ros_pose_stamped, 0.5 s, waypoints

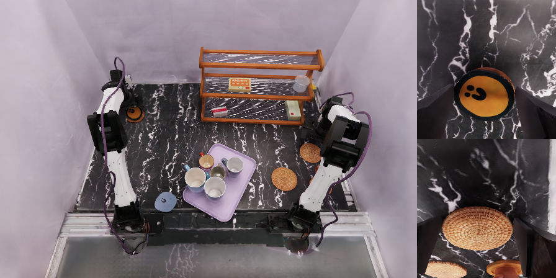R 341 -450 15, 12 -4 -99, -38 -92 -1, 89. L 560 414 42, 52 9 -85, 19 -98 1, 81. Camera -185 0 942, 52 3 -85, 0 -100 -3
right_pose: {position: {x: 0.3408, y: -0.4504, z: 0.0154}, orientation: {x: 0.979, y: -0.194, z: 0.065, w: 0.009}}
right_gripper: {position: 0.0885}
left_pose: {position: {x: 0.5599, y: 0.4137, z: 0.0422}, orientation: {x: -0.958, y: -0.091, z: -0.272, w: 0.023}}
left_gripper: {position: 0.0806}

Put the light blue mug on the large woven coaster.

right_pose: {position: {x: 0.3389, y: -0.4417, z: 0.0576}, orientation: {x: 0.986, y: -0.152, z: 0.073, w: 0.003}}
right_gripper: {position: 0.0898}
left_pose: {position: {x: 0.5569, y: 0.4098, z: 0.0325}, orientation: {x: -0.961, y: -0.086, z: -0.263, w: 0.022}}
left_gripper: {position: 0.0898}
